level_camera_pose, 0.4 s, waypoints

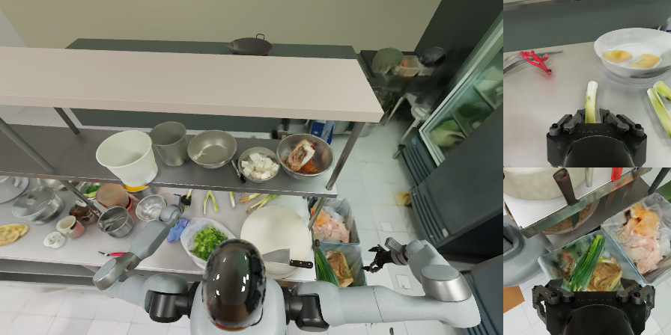R 564 1152 354, -31 93 22, 59 1 81, 100. L -398 1232 770, 5 61 79, 99 10 -14, 25. Camera 1249, 0 77 63, 100 0 0
R641788339469593522559501581100 L401808443505561579599510486025

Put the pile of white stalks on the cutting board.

R641788339469593522559501581101 L402795440505561579599509486004
